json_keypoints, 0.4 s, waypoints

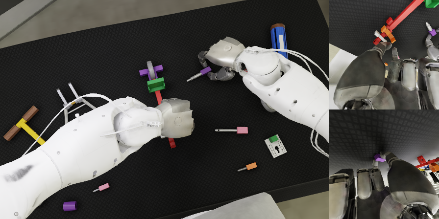R 571 -159 12, 6 21 -98, -98 -19 -10, 19, tips -41 -83 194, -39 -109 195, -20 -77 100, 0 -78 94, 18 -84 82. L 409 -11 103, 26 -8 -96, 7 -99 10, 10, tips -39 87 190, -39 103 189, -22 77 101, -3 78 96, 16 84 85. Camera 239 62 940, 25 -6 -97, -24 -97 0
{"right": {"points": [563.7, -184.0, 128.9, 590.0, -155.1, 13.8, 552.1, -162.6, 9.8], "thumb": [-41.1, -83.0, 194.2], "index": [-38.8, -109.0, 194.5], "middle": [-20.2, -77.0, 100.2], "ring": [-0.5, -78.4, 94.3], "little": [17.6, -84.3, 81.9]}, "left": {"points": [377.6, -1.5, 218.5, 410.0, -26.1, 104.7, 408.0, 3.2, 101.6], "thumb": [-39.4, 86.6, 189.7], "index": [-38.8, 103.0, 189.2], "middle": [-22.1, 76.9, 101.4], "ring": [-3.4, 78.4, 96.1], "little": [16.0, 83.7, 84.9]}}

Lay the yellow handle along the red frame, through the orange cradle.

{"right": {"points": [562.5, -187.5, 145.7, 589.7, -158.3, 30.7, 549.9, -166.2, 26.5]}, "left": {"points": [377.6, -1.5, 218.5, 410.0, -26.3, 104.7, 408.0, 3.5, 101.6], "index": [-38.8, 102.9, 189.2], "ring": [-3.5, 78.4, 96.0]}}
